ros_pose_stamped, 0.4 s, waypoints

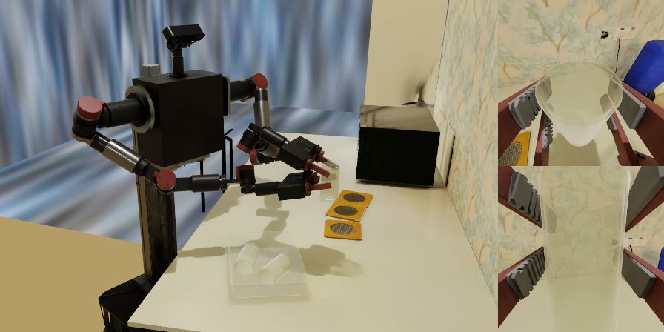R 646 129 313, 88 38 27, 40 -92 0, 70. L 645 127 353, 92 21 -33, 22 -98 -1, 62. Base. Head 0 48. Camera 1477 -1072 890, -66 67 -34, 71 71 0
right_pose: {position: {x: 0.6456, y: 0.1292, z: 0.3134}, orientation: {x: -0.593, y: -0.121, z: -0.779, w: 0.163}}
right_gripper: {position: 0.0700}
left_pose: {position: {x: 0.6450, y: 0.1274, z: 0.3526}, orientation: {x: -0.810, y: -0.087, z: -0.577, w: 0.065}}
left_gripper: {position: 0.0623}
base: {forward: 0.0000, left: 0.0000, turn_left: 0.000}
head: {pan: 0.000, tilt: 0.836}

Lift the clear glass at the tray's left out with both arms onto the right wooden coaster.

right_pose: {position: {x: 0.6092, y: 0.1146, z: 0.3093}, orientation: {x: -0.589, y: -0.123, z: -0.782, w: 0.164}}
left_pose: {position: {x: 0.6433, y: 0.1293, z: 0.3526}, orientation: {x: -0.808, y: -0.090, z: -0.578, w: 0.066}}
left_gripper: {position: 0.0558}
base: {forward: -0.0001, left: 0.0000, turn_left: 0.000}
